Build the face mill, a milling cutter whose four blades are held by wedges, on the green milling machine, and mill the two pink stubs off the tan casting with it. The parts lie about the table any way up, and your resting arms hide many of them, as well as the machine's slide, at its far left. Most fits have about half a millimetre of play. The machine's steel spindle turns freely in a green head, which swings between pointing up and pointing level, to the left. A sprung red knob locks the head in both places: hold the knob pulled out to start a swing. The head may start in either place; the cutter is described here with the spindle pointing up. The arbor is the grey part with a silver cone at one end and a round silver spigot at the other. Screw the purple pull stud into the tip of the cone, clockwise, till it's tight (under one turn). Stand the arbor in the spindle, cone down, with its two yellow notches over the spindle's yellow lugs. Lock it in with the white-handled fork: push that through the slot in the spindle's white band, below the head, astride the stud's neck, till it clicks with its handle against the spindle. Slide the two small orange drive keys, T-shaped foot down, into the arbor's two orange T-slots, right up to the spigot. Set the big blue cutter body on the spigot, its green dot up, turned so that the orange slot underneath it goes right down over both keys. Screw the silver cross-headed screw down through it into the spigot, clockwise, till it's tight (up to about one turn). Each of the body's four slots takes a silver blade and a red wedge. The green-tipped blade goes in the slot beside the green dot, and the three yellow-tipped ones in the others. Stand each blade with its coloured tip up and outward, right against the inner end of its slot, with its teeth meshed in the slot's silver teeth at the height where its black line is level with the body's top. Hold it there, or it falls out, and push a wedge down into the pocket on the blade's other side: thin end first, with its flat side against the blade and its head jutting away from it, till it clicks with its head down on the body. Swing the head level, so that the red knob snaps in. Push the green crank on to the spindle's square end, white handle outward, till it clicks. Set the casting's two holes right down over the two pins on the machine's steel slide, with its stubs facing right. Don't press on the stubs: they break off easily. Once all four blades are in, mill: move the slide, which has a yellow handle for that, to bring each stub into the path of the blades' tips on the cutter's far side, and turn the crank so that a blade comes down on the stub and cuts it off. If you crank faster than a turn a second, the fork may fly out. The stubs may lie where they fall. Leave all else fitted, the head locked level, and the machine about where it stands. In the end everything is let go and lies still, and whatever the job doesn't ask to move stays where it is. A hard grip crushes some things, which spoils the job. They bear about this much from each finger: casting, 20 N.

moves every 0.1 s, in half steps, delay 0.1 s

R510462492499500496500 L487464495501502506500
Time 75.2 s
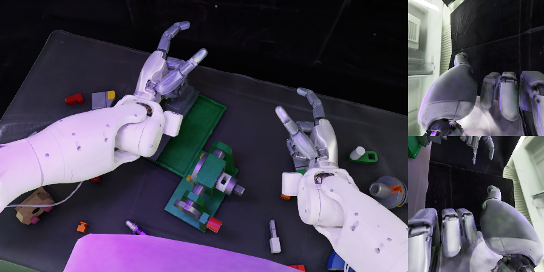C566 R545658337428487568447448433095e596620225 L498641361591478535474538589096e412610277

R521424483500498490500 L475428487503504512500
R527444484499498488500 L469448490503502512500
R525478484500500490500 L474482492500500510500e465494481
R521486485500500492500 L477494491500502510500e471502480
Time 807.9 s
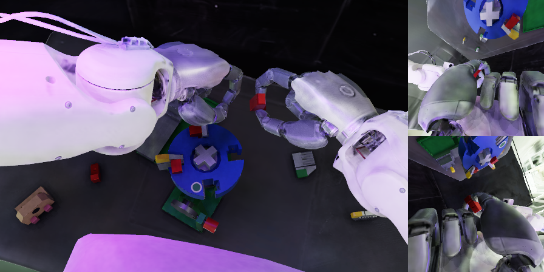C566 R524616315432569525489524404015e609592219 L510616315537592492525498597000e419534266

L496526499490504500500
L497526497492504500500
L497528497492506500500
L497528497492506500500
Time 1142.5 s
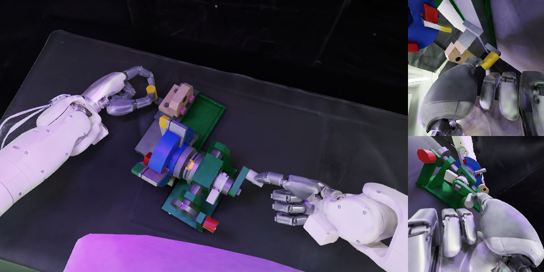C566 R529666300403500526499400498016e606593225 L469677358586550512485501599021e404624262

L495500495
L497500495
L496500493
L497500495
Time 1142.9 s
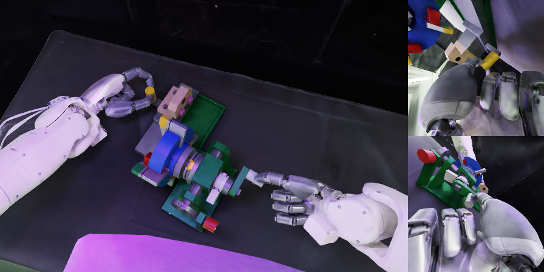C566 R529666300403500526499400498016e606593225 L468677357586550513485501599021e402624261

L497500497
L497500495
L495500495
L495500495
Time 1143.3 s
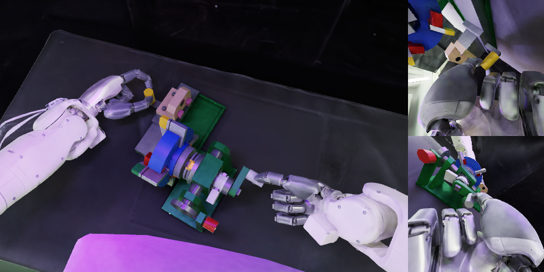C566 R529666300403500526499400498016e606593225 L467677356586550513485501599021e401624260

L496500493
L497502495
L497502497
L497500495
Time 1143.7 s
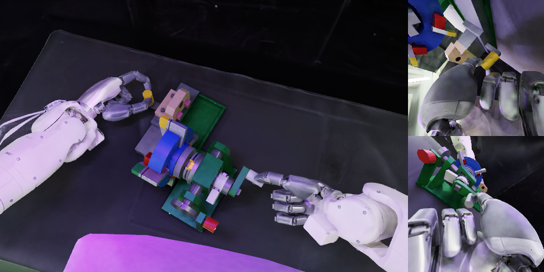C566 R529666300403500526499400498016e606593225 L467677355586550513485501599021e400624259

L494500493
L494500493
L497500495
L497502497
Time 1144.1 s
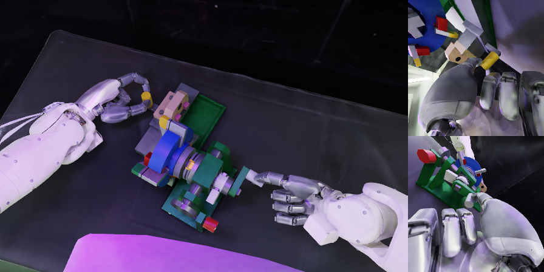C566 R529666300403500526499400498016e606593225 L466677353586550513485501599021e399624259

L497502495
L496500493
L496500493
L497502495
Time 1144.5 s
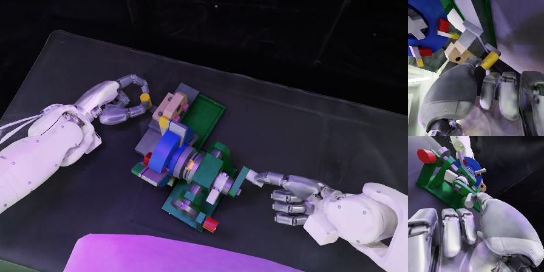C566 R529666300403500526499400498016e606593225 L465677352586550513485501599021e398623258

L497502495
L497500495
hold
hold
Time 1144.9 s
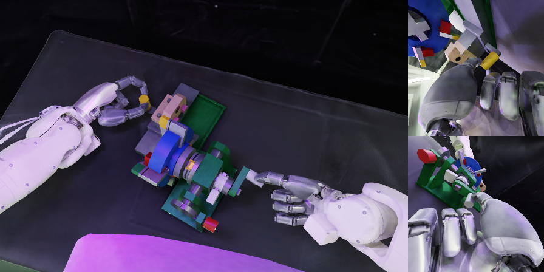C566 R529666300403500526499400498016e606593225 L465677351586550513485501599021e397623257

hold
hold
R500508502
R501514504
R500518502
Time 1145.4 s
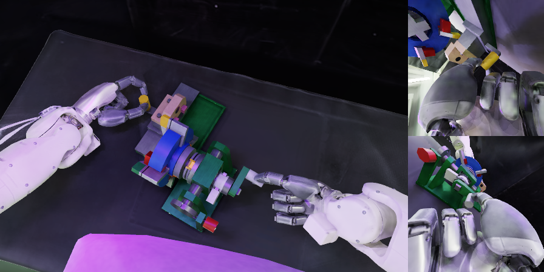C566 R529667300403500525499400498016e606594226 L465677351586550513485501599021e397623257

R500520500
R500512498
R499512496
R499516496
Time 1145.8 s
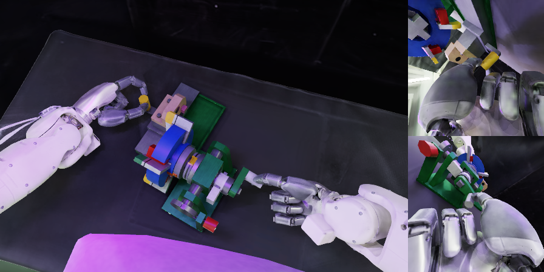C566 R529670300403500526499400498016e605595227 L465677351586550513485501599021e397623257

R499512496
R497512495
R496516493
R497512495
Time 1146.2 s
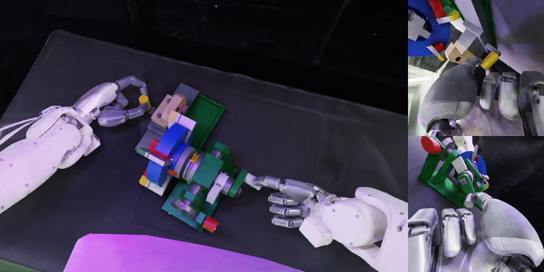C566 R529672300403500526499400498016e604596227 L465677351586550513485501599021e397623257

R496512493
R495514489
R496510491
R496510491
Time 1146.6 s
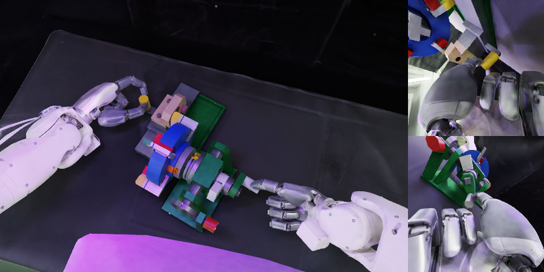C566 R528674299403500526499400497016e604597227 L465677351586550513485501599021e397623257

R495512489
R493510489
R493508489
R495508487
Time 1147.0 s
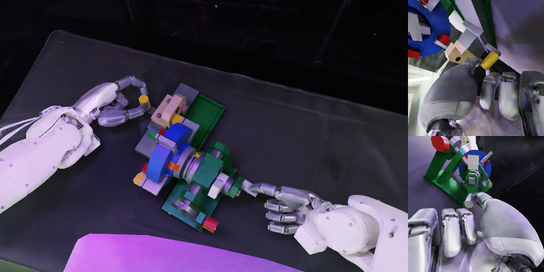C566 R527676297403500526499400498016e604598227 L465677351586550513485501599021e397623257

R495506487
R493506487
R493506489
R494502491
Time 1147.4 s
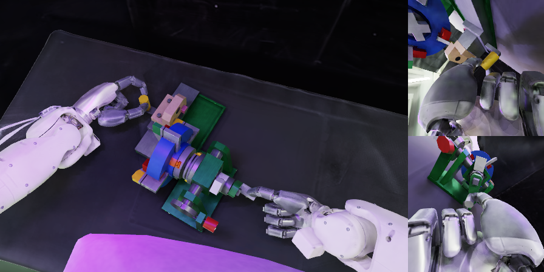C566 R527677296403501526499400498016e604599227 L465677351586550513485501599021e397623257

R494502491
R496502491
R496500493
R497500495
